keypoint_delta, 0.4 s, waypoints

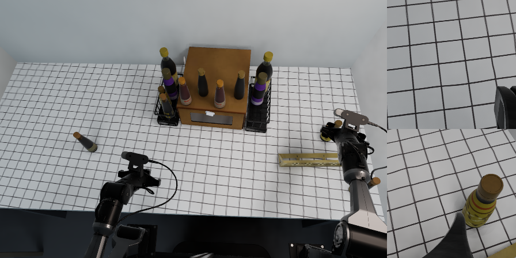R 442 839 377, 31 71 63, 89 1 -45, 70. L -246 850 248, 13 85 51, 97 0 -25, 0. Camera 1029, -9 90 43, 100 10 0

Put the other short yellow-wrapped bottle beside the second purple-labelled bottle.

R503505503495502500503502495 L500500500500500500500500500
